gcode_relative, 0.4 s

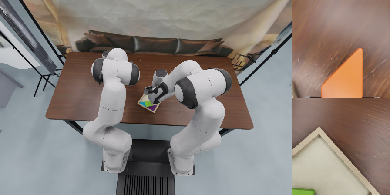R 418 -40 96, 10 2 -99, 35 -94 1, 54. L 576 316 48, 2 0 -100, 84 55 1, 35. Camera -190 37 1125, 48 0 -88, 4 -100 2

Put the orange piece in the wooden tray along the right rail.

T1 G91 G1 X74.0 Y-82.0 Z0.0 A-0.9 B1.7 C5.8 S55.5
T2 G91 G1 X-43.9 Y-94.0 Z27.4 A0.1 B0.1 C6.9 S31.7
